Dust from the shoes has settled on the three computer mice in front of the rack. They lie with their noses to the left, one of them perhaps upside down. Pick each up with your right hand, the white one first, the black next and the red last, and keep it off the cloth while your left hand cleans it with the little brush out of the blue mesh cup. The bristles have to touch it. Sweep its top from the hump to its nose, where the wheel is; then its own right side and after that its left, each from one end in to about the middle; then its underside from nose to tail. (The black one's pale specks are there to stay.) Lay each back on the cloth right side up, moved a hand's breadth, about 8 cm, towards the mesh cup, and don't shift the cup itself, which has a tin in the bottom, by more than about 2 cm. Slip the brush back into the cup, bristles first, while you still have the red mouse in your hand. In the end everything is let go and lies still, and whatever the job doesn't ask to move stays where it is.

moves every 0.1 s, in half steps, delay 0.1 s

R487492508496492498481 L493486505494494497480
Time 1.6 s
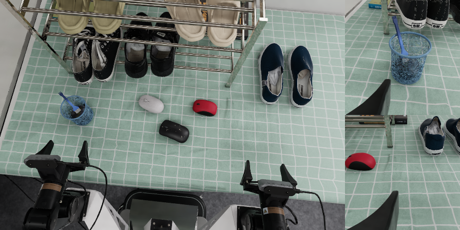C573 R575682272511538592599498489100 L423681288502539592600501498100

R474484515490482499481 L483474510485488494480
R455472527485472496491 L472454523477476489491
R444460541485464496500 L464442534472470487500
R435460552485462494500 L463444549472466487500
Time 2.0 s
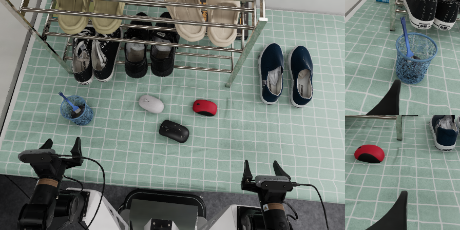C573 R570682274502546589600497499082 L420676290496547588600497506081

R432464558485462494500 L466454554472464487500
R453472544491474495500 L479474541481474492500
R453480546493476495500 L483482542483472494500
R445486551489474495500 L484486550482470498500
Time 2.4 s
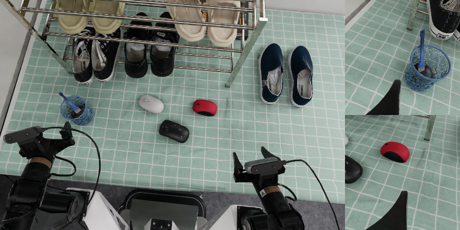C573 R560678281486556582598494521082 L415669298484560578596492526081

R449486548491476495500 L489488548484472498500
R443488551491476495500 L496494549488472497500
R438492553491474495500 L500502550488470497500
R440494553491476495500 L502504550488470497500
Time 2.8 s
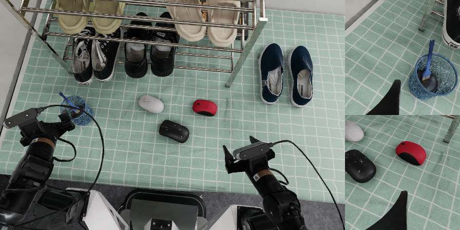C573 R551678289476564573593493536082 L414668306474568569591493542081

R436498554493474495500 L506510550490470501500
R432502554493474493500 L510516549492468503500
R430504552493474493500 L509520547492468503500
R427506551491474493500 L511518541496470504500
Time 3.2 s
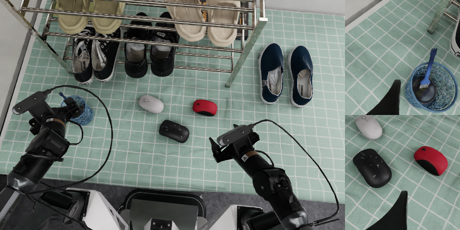C573 R540680296469570564587493550082 L416672315463572559582496557081

R427510551491474493500 L512518537498476504500
R427510547491474495500 L512514533501478506500
R425518545489472495500 L506508521501486506500
R424522543489470495500 L501502512500492504500
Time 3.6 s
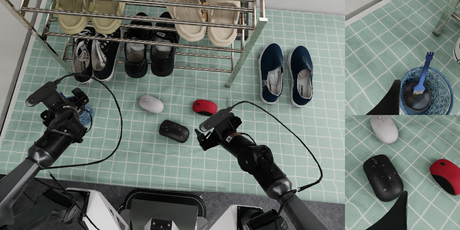C573 R530682304464574557579493560082 L418675320456572553576498565081

R426524541489472495500 L498498504
R426526541491470495500 L498496502
R426528541491470495500
R428528540492470497500
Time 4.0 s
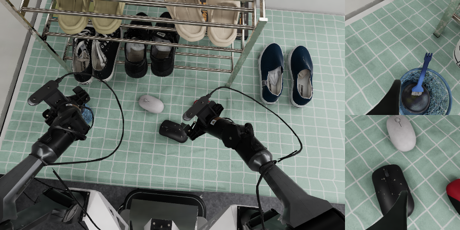C573 R519686311458578546569495572082 L418675320455572553574498567081

R430530536492470499500
R437528531492472499500
R446526524494476501500
R456520519496480500500
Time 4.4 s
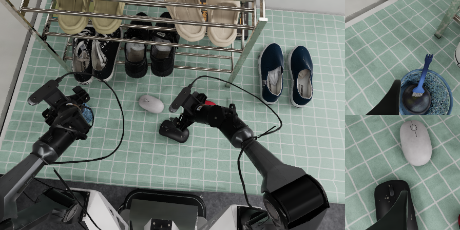C573 R509692318453581536557497582082 L418675321454572552574499567081

R463516514496482500500
R475508507496488500500
R476506505498490502500
R478508504498492502500
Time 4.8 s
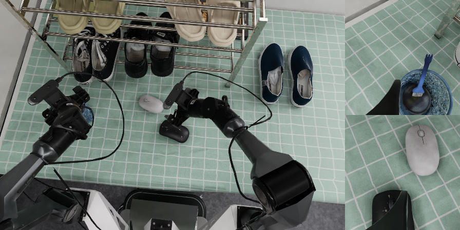C573 R504695321451581531551498586082 L418675321454572552574499567081

R478508504498490502500
R478508504498490502500
R478506504498490502500
R478506504496492502500
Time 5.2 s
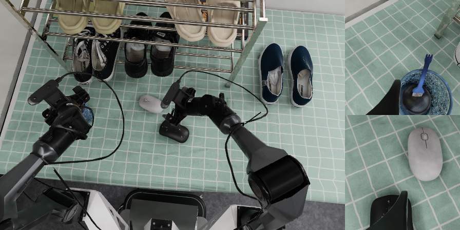C573 R502697323449581529547499588082 L418675321454572552574499567081

R482506502496492500500
R486502500498494500500
R490500497
R494500497
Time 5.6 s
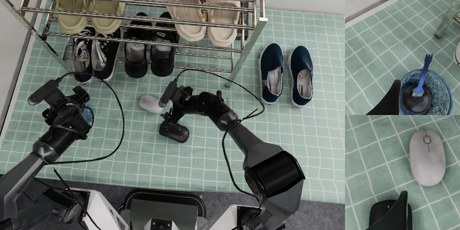C573 R500697323448581527545500589082 L418675321454572552574499567081

R494500497
R494500497
R496498498
R498498498
hold
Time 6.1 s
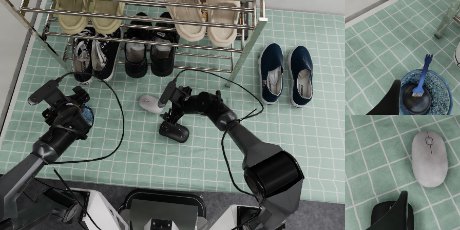C573 R499697323448581526544500590082 L418675321454572552574499567081

hold
hold
R489516505 L493512511498500500460
R475530513500496502500 L484522522498502500460
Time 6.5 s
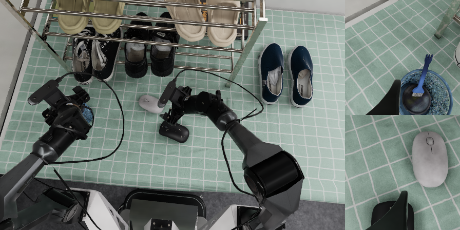C573 R499697323448581526544500590082 L418675321453572552574499567073

R466546518 L477532531498502500465
R462546520500498502500 L478532533498504500484
R468536520 L483530524498504500494
R474528519 L484528518
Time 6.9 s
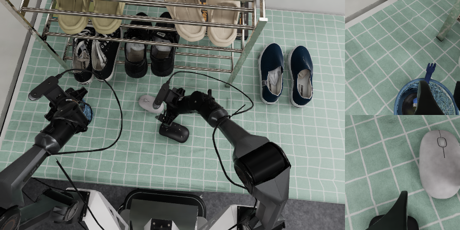C573 R494706324447582521540502592082 L414679326453572552575501567031

R480522518 L485526514
R482518518 L485526512
R486516516 L489524509
R491508513 L493518505
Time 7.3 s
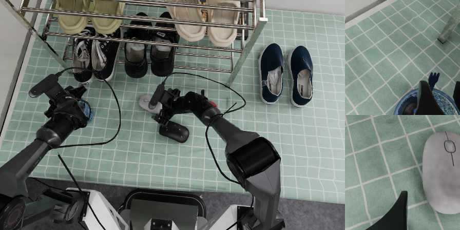C573 R491710325447582521540502592082 L412682328453572552575501566031

R491506513 L492516503
R491508513 L490516503
R490510515 L490518503
R489510513 L490520503
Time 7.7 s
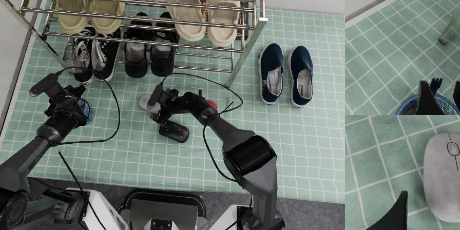C573 R489712326447582522540502592081 L411684330453572552575501566031

R491508513 L492518501
R495502511 L494514499
R497498510 L498510496
R499498510 L498508496
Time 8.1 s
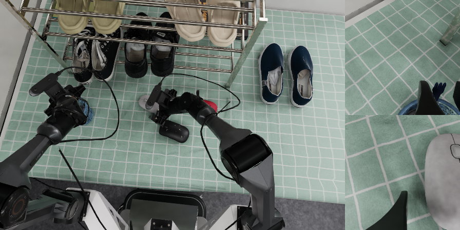C573 R488714327447582522540502592081 L410685331453572552575501566031

R501498508 L498508496
R501498508504502502460 L498508496498500498470
R501498508504502502460 L498506496500500498470
R501498506502502502460 L500504496500500498485
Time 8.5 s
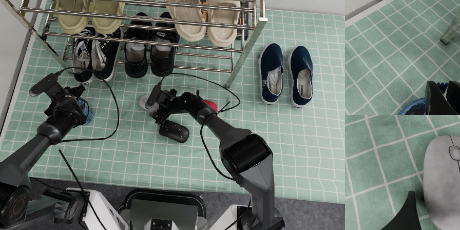C573 R488713327446581523540501592062 L410686330454572552575501566011

R502500504500502500460 L500504498500500498495
R502500502500502500460 L500504496500500498495
R502500502500502500460 L500502496500500500495
L500502496
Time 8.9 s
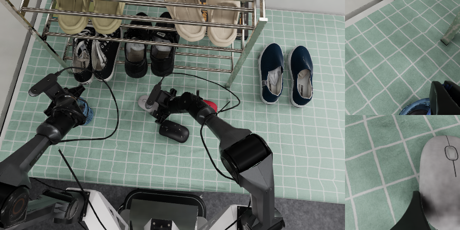C573 R488713328446581524540500591057 L410686330454572552575500566006

hold
hold
hold
R500478498 L500478500
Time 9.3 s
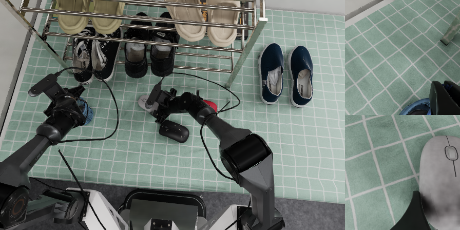C573 R488713328446581524541500591057 L410686330454572552575500566006

R498456498 L500454500
R514430480490502499490 L500412500
R530406464484504498490 L498370502
R540422447475506497490 L500364498
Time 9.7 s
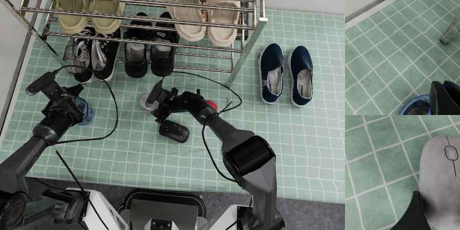C573 R489706326448583521543504590057 L410677330454573551575500566006

R552450442473508493490 L503378492502502500495
R556478441471510493490 L503396488
R561484439469510492490 L532430496505512491495
R563476438469512490490 L557460504508522485495
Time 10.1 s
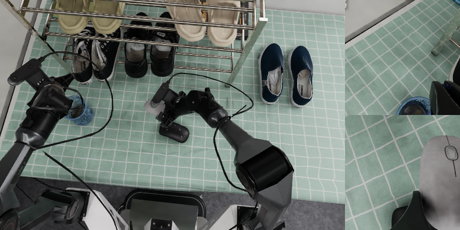C573 R497700316452587512549516586057 L411662328455574551575500566006

R556474447473510491490 L564478511510524483495
R559468449473512491490 L572488516514526480495
R565464448473514491490 L578496513514526478495
R563462453475512491490 L574496512514526480495
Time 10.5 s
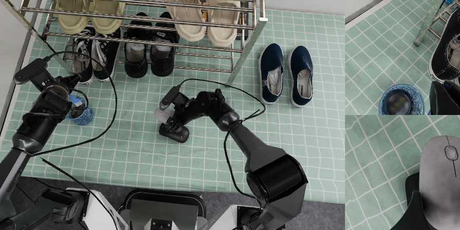C573 R506696308457590502556526579057 L422663329470576558582489556006

R565462448475514489490 L578494511516526478495
R566464442472514487490 L580494509516526478495
R562468443475512489490 L578492509516524478495
R552472448477512491490 L583492507517524476495
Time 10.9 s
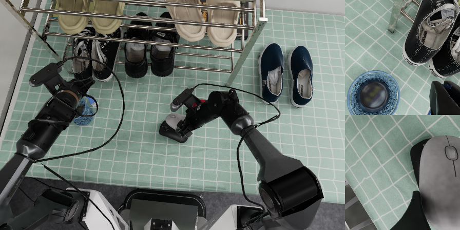C573 R516690300462592493565532569057 L433665330487575565586476545006

R547476454481510490490 L589492506519526472495
R536480464485508492490 L575488505517522476495
R524486477491504495490 L579486505519522474495
R515492486 L587486502519524472495
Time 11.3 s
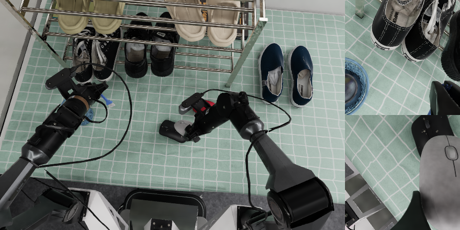C573 R521687295464593488569535563057 L445668330504571570587463532006

R511494491 L577484503517520476496
R509494493 L579484501517522474496
R507494495 L584488498517524472495
R507492495 L576488497516522478496
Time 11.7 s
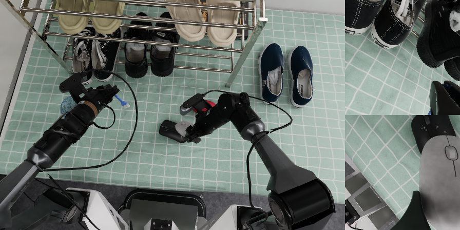C573 R521687295465593487570535563057 L456669329519565573584451522006

R507494495 L582486499515526476496
R504496498 L589488500515528474496
L575488501514526480496
L581482501512528481496
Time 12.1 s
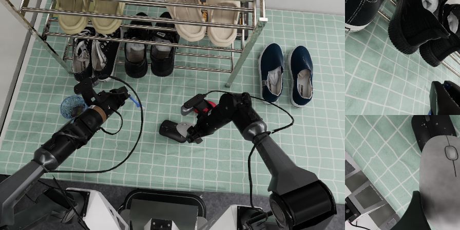C573 R522687294465593487570535563057 L468669328537557573579439508006

L586480498512530479495
L574480498510526481496
L580476495510530479496
L586476492509534477496
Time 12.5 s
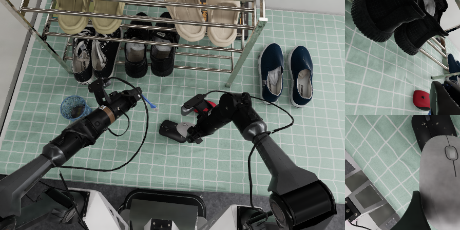C573 R522687294465593486570535563057 L479669327552549570571430496006

L572478494508528481496
L575472489510532481495
L583466488509536477495
L590464480509540475496
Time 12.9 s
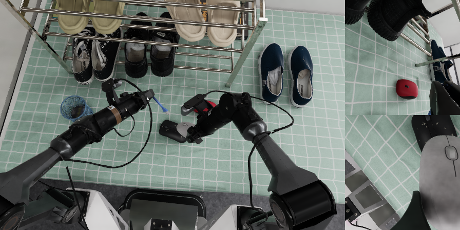C573 R522687294465593486570535563057 L489669325567542561562423485006

L584466476507538475495
L564470481506532479495
L552472482504528483495
L544474483504524485495
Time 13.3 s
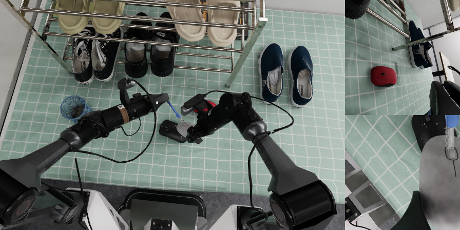C573 R522687294465593487569535563057 L502667320583533545547416474006

L537476486505520487495
L531476490505516487495
L527476493505514489495
L526476495505512491495
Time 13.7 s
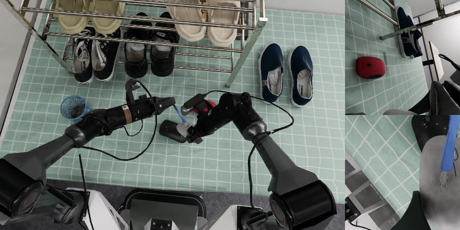C573 R522687294465593487569535563057 L505667318588529538541413472006

L523478493505512491495
L523480493505512491495
L523480491505514491495
L520478496505510493495
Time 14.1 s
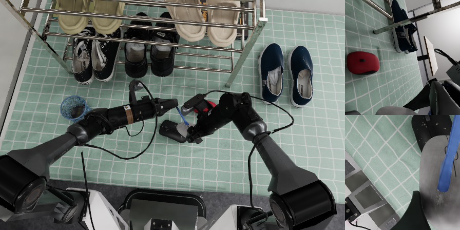C573 R522687294465593487569535563057 L508667316591526532536411471006

L514478500507506495495
L511480505508504497495
L511480505508504497495
L511480505508504497495
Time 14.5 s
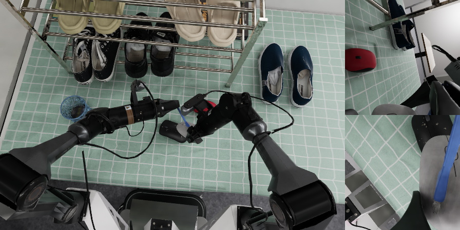C573 R522687294465593487569535563057 L508667315592526531535411471006

L511480505508502497495
L509484505506502497495
L504490502
L502496502
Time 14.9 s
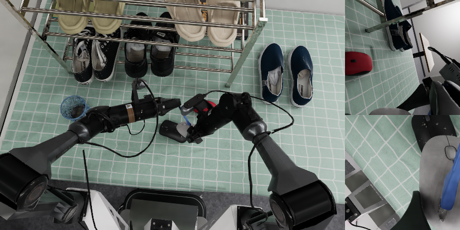C573 R522687294465593487569535563057 L509664316592524530533411469006

hold
hold
hold
hold
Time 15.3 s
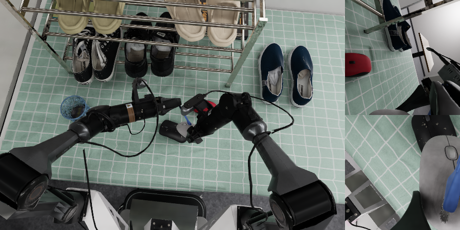C573 R522687294465593487569535563057 L510664316592523530533411468006

L513512505
L525526509
L521530504
L510526499
L496520502
